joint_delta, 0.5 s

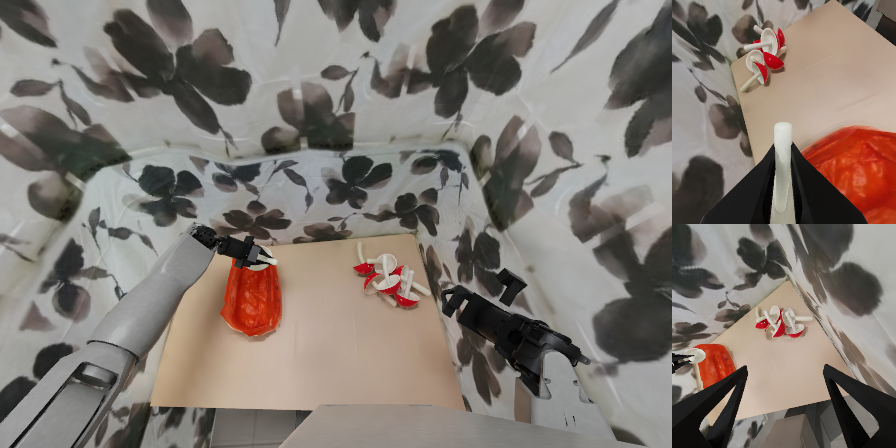R joints 36 -5 -4 144 -75 -54 -60, 318 -224 392, 57 8 -82, -39 -85 -36, 89. L joints 12 43 -27 -74 -4 -31 71, 508 280 213, -3 -73 -68, -91 30 -28, 16. Torso joints -47. Base. Head 0 58. Camera 162 59 978, 54 0 -84, 0 -100 0

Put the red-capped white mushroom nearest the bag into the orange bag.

R500500500500500500500499 L539506489578497439535484 B500500500
